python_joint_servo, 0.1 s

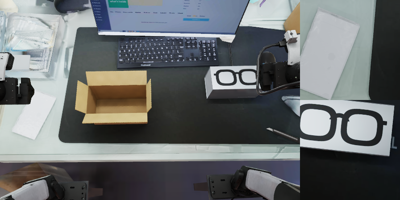R joints -15 77 95 -82 -8 -17, 279 -358 287, 45 2 -89, 6 -100 1, 94. L joints 13 77 89 -80 5 13, 274 359 255, 37 0 -93, -3 -100 -1, 94. Camera 8 -2 865, 35 -2 -94, -5 -100 1
right.servo_j([-0.259, 1.346, 1.661, -1.428, -0.134, -0.302])
right.gripper.move(0.094)
left.servo_j([0.222, 1.343, 1.556, -1.403, 0.088, 0.232])
left.gripper.move(0.094)

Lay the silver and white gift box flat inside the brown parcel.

right.servo_j([-0.303, 1.316, 1.586, -1.335, -0.243, -0.489])
left.servo_j([0.268, 1.285, 1.371, -1.241, 0.106, 0.374])
